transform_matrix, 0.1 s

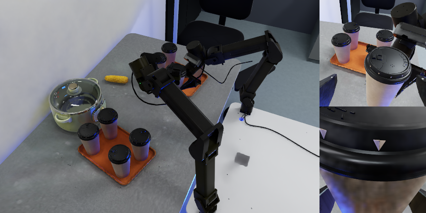R 310 -69 245, 34 90 -28, 94 -35 2, 71. L 322 23 386, 11 -91 -39, -99 -14 7, 88. Camera -51 839 1111, 30 -63 -72, -90 -43 0
right matrix: 0.083 0.937 0.338 0.310 0.267 -0.348 0.899 -0.069 0.960 0.015 -0.279 0.245; gripper: 0.071
left matrix: 0.116 -0.988 0.106 0.322 -0.382 -0.142 -0.913 0.023 0.917 0.066 -0.394 0.386; gripper: 0.088

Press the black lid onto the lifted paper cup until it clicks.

right matrix: 0.193 0.831 0.521 0.316 0.284 -0.556 0.781 -0.110 0.939 -0.002 -0.343 0.211; gripper: 0.031
left matrix: 0.075 -0.992 0.103 0.315 -0.363 -0.124 -0.924 0.054 0.929 0.032 -0.369 0.393
